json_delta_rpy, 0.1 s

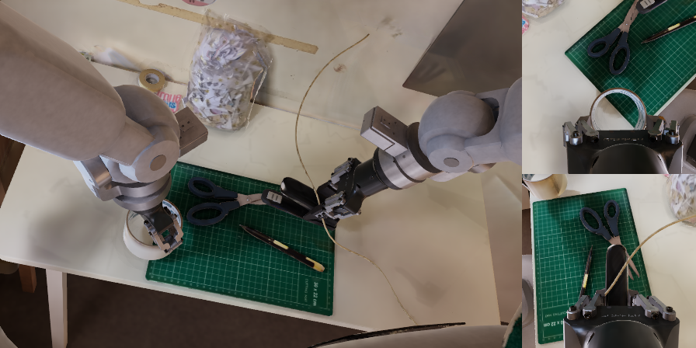R 409 -192 62, 15 31 -94, 90 -45 -1, 31. L 382 69 70, 12 -21 -97, -86 -51 0, 79. Camera 7 191 846, 48 -32 -81, -18 -95 27

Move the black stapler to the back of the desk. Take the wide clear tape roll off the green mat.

{"right": {"position": {"x": 9.8, "y": -14.3, "z": -0.5}, "rotation": {"roll": -0.4, "pitch": -0.3, "yaw": 0.7}, "grip": 0.00}, "left": {"position": {"x": 2.8, "y": 8.7, "z": -1.2}, "rotation": {"roll": 0.0, "pitch": 0.4, "yaw": -1.1}, "grip": 0.67}}
